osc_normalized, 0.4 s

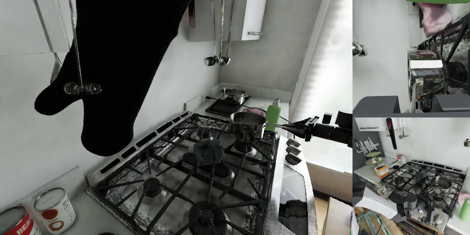R 451 -216 161, 95 -29 -10, -10 3 -99, 10. Camera 504 547 508, 51 -74 -43, -83 -56 -2

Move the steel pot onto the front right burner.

[-0.003, -0.003, 0.002, -0.007, -0.007, -0.004, 1.00]
